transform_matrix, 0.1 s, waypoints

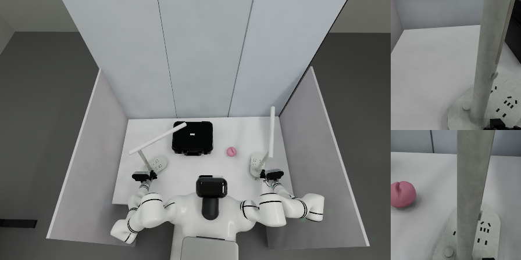R 322 -382 61, 70 10 -71, 14 -99 0, 0. L 321 355 49, 75 -4 -67, -6 -100 0, 0. Camera -150 47 1473, 49 1 -87, 0 -100 -1
right matrix: 0.698 0.142 0.702 0.322 0.103 -0.990 0.098 -0.382 0.709 0.004 -0.706 0.061; gripper: 0.000
left matrix: 0.664 -0.057 0.745 0.321 -0.036 -0.998 -0.045 0.355 0.747 0.003 -0.665 0.049; gripper: 0.000

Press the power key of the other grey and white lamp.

right matrix: 0.701 0.137 0.700 0.335 0.096 -0.991 0.097 -0.381 0.707 -0.001 -0.707 0.054
left matrix: 0.660 -0.057 0.749 0.279 -0.034 -0.998 -0.046 0.351 0.750 0.005 -0.661 0.086
